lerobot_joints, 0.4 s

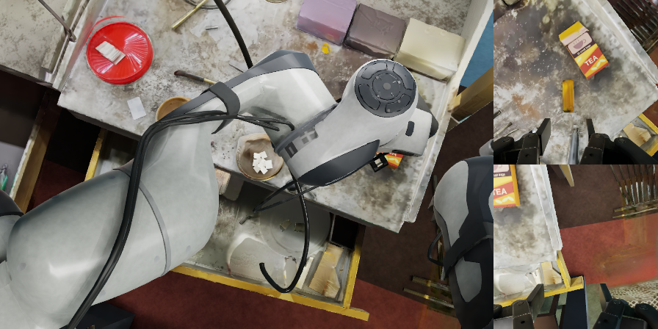R joints -7 11 -6 -123 1 125 -5, 514 -414 151, -13 2 -99, -14 -99 0, 66. L joints -44 44 5 -75 -4 128 2, 602 -205 144, 13 -10 -99, -65 -76 -1, 44. Camera 314 -98 968, 21 8 -97, 35 -94 0
{"right_j1.pos": -6.7, "right_j2.pos": 11.3, "right_j3.pos": -5.6, "right_j4.pos": -122.6, "right_j5.pos": 0.7, "right_j6.pos": 125.4, "right_j7.pos": -4.8, "right_grip.pos": 75, "left_j1.pos": -44.1, "left_j2.pos": 44.2, "left_j3.pos": 5.1, "left_j4.pos": -75.1, "left_j5.pos": -3.9, "left_j6.pos": 128.1, "left_j7.pos": 1.8, "left_grip.pos": 50}

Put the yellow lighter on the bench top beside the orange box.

{"right_j1.pos": -6.7, "right_j2.pos": 11.3, "right_j3.pos": -5.6, "right_j4.pos": -122.6, "right_j5.pos": 0.7, "right_j6.pos": 125.3, "right_j7.pos": -4.8, "right_grip.pos": 75, "left_j1.pos": -44.1, "left_j2.pos": 44.5, "left_j3.pos": 5.1, "left_j4.pos": -75.2, "left_j5.pos": -4.0, "left_j6.pos": 128.5, "left_j7.pos": 1.7, "left_grip.pos": 50}
